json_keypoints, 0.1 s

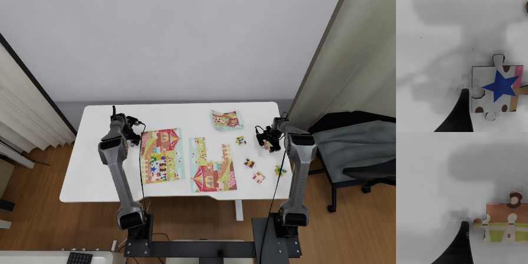R 415 -336 20, 0 0 -100, 98 20 0, 73. L 449 429 22, -1 0 -100, -39 -92 0, 67. Camera -142 33 1144, 50 2 -87, -1 -100 -2
{"right": {"points": [414.4, -335.8, 140.3, 369.3, -345.9, 20.1, 460.6, -326.9, 20.5]}, "left": {"points": [449.7, 428.1, 141.7, 432.0, 388.8, 21.6, 465.6, 468.5, 21.7]}}

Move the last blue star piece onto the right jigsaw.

{"right": {"points": [416.4, -336.0, 134.6, 370.3, -345.7, 14.7, 462.2, -326.8, 14.5]}, "left": {"points": [449.8, 428.9, 135.6, 432.6, 389.7, 15.4, 466.5, 469.9, 15.9]}}
